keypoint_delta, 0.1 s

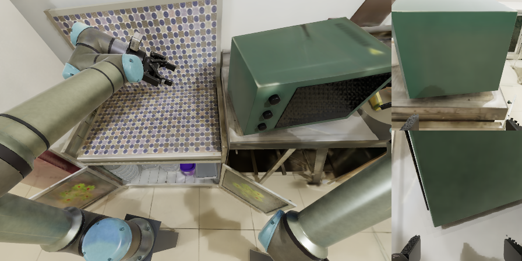R 658 495 443, -63 76 14, 22 0 98, 88. L -119 366 507, 85 53 -4, -5 -1 -100, 88. Camera 752, -8 82 56, 100 9 0

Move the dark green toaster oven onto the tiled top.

R496508512505501490494501493 L502503500499500500500500500
